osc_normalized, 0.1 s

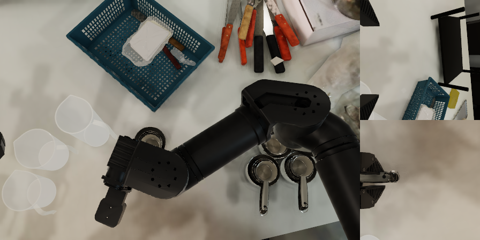R 325 127 57, 8 -5 -100, 57 82 0, 18. L 478 446 192, 73 -31 -60, -37 -93 3, 108. Camera 206 44 866, 26 -7 -96, -24 -97 0

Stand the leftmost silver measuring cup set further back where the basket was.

[0.003, -0.002, 0.001, 0.000, 0.000, 0.000, 0.18, 0.000, 0.000, 0.000, 0.000, 0.000, 0.000, -1.00]
